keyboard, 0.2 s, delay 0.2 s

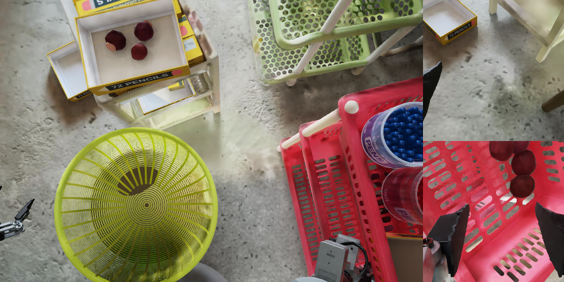R 319 743 -178, 60 80 7, 79 -58 -21, 50. L -512 754 -28, 27 59 76, 95 -5 -30, 92. Camera 1160, -3 99 14, 100 3 0

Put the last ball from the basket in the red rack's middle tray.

R> a20 r16 w3 i2 q1 j1
